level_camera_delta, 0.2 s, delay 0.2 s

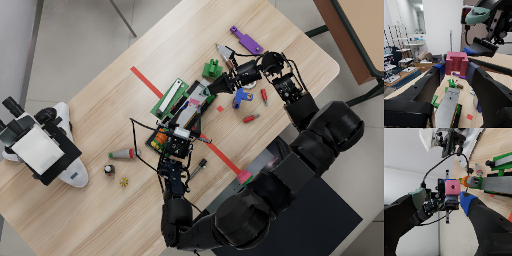R 38 1107 366, -91 25 -34, 11 92 38, 53. L 4 1143 339, 34 -24 91, 94 6 -34, 28. Camera 1402, 0 97 23, 100 0 0

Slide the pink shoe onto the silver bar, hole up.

R499499500499500501501 L494488505509497493489
